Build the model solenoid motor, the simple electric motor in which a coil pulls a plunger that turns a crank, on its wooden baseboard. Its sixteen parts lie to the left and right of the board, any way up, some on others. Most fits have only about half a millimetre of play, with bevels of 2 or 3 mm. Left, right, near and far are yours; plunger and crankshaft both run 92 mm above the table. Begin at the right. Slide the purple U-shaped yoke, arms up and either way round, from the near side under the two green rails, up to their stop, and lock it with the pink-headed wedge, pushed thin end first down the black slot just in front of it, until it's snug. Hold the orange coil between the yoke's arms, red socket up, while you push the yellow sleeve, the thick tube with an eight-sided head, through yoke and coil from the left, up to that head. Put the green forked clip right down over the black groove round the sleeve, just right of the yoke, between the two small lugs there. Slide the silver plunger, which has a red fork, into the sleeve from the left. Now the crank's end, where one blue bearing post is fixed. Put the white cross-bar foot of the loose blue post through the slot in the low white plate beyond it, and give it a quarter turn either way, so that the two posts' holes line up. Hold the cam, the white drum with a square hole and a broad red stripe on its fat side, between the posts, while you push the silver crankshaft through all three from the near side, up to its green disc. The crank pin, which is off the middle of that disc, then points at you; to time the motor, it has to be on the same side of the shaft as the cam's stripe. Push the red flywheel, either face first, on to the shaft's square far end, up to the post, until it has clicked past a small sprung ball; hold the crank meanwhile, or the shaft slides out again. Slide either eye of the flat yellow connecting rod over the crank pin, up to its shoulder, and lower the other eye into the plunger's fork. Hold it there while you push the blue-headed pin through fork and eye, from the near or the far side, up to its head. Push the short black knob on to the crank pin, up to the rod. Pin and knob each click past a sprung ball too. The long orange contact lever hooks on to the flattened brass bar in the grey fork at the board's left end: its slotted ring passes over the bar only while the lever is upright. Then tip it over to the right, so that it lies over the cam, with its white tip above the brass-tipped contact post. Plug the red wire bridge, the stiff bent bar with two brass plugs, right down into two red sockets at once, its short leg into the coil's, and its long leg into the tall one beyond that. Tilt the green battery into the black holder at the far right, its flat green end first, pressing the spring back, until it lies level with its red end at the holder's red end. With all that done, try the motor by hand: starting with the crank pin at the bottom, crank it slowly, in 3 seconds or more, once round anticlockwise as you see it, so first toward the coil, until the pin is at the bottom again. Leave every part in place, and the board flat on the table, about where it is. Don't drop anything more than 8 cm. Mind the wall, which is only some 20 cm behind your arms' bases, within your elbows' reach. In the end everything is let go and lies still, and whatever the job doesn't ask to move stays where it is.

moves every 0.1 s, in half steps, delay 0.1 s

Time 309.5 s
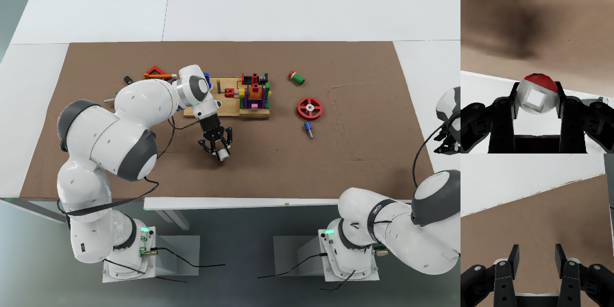C565 R677729364502600500471501404047e605626275 L490753362535561429587508549041e432637322

L550492491487504473490
L545484491490502474490
L542480488494502476490
L542478488495502478490
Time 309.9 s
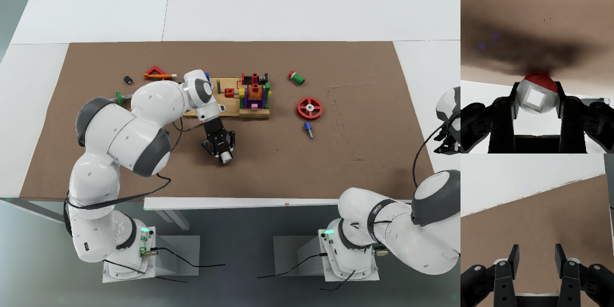C565 R677729364502600500471501404047e605626275 L492758362535556425588508547041e437642327

L540482489495502478490
L540488489496502480490
L538492490496502480490
L538492490496502481490
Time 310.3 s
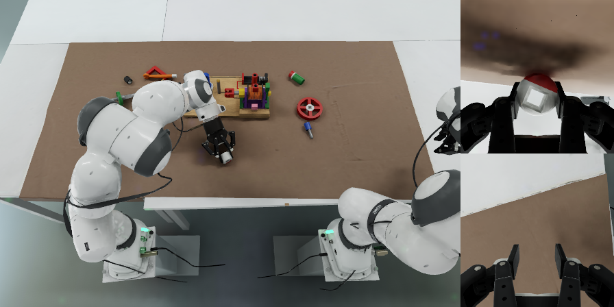C565 R677729364502600500471501404047e605626275 L492758362536555425588507547041e438643327

L538492490498502480490
L538492490498502480490
L538492490498502480490
L538492490499502482490
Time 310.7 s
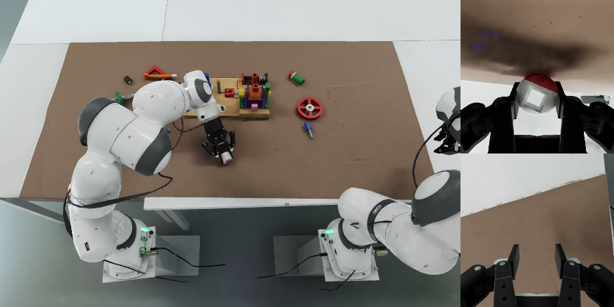C565 R677729364502600500471501404047e605626275 L492758362536554424588507547041e438643328

L538492490499502482490
L538492490499502482490
L538492490499502482490
L538492490499502482490
L538492490499502482490
L538492490499502482490
L538492490499502482490
L538492490499502482490
L538492490499502482490
L538492490499502482490
L538492490499502482490
L538492490499502482490
L538492490499502482490
L538496490499502482490
L538500490499502482490
L538504490499502482490
L538506490497502483490
L538510490497502483490
L538514490499502482490
L538514490500502484490
L500500500500500500490
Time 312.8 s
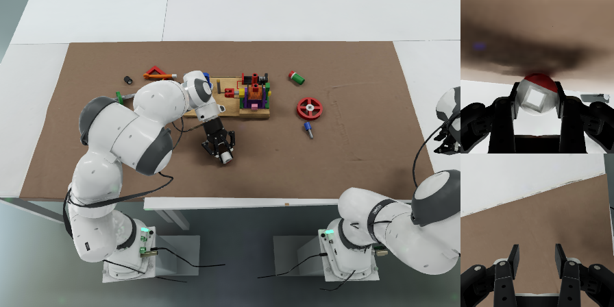C565 R677729364502600500471501404047e605626275 L492758362537553424588506547041e438644328

hold
hold
hold
L503500496502504495490
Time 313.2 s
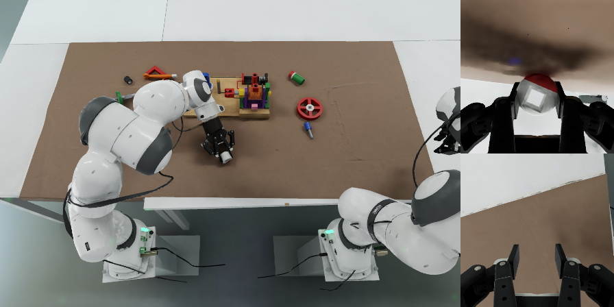C565 R677729364502600500471501404047e605626275 L492758363537553424587508548041e438644328

L504500495502504495490
L504500495502504495490
L504500495502504495518
L504500495502504495518
L504500495502504495518
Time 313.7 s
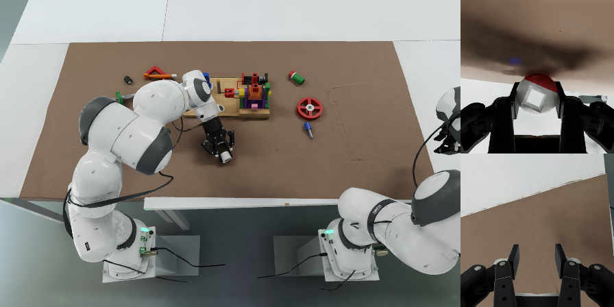C565 R677729364502600500471501404047e605626275 L491758363537554424587509548043e438644328

L506498494501504493513
L512488493500504491500
L512488493501504493500
L512488493501502493500
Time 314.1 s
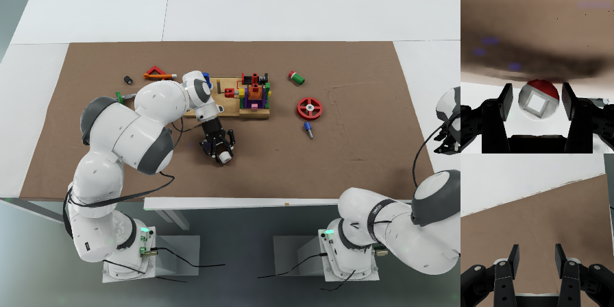C565 R677729364502600500471501404047e605626275 L490760363536554424587509548059e439644329

L512488493
L513488495
L511488496
L508488498
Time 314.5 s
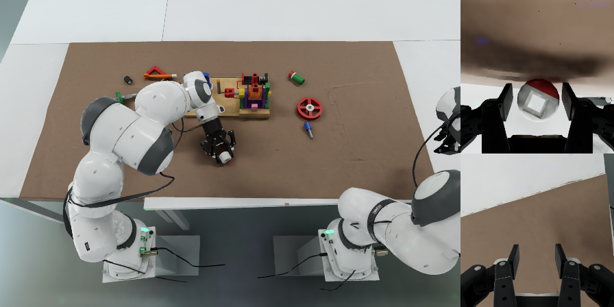C565 R677729364502600500471501404047e605626275 L491759362536554424588507546059e439644328

L506488499
L504490500
L502492499
L500494500
